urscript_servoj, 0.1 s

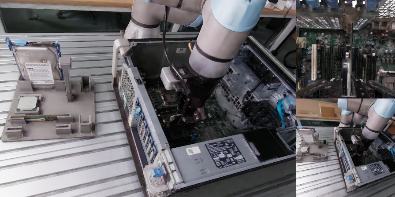R joints 68 -86 124 -127 -90 -112, 457 -40 86, -1 0 -100, -100 -1 1, 16. Camera 725 -294 502, -60 33 -73, 30 94 18
servoj([1.1859, -1.4994, 2.1585, -2.2232, -1.5694, -1.9631])
rq_move(211)

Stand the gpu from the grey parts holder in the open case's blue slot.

servoj([1.1854, -1.4985, 2.1604, -2.2214, -1.5690, -1.9625])
rq_move(239)
